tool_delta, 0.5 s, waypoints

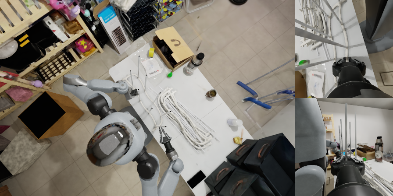R 95 1138 -76, -38 5 92, 92 9 38, 9. L -92 1385 209, 37 93 -3, -87 33 -38, 14. Camera 1401, 0 99 13, 100 0 0

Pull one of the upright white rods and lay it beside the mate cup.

R587499500500501499491 L497506503498499499486
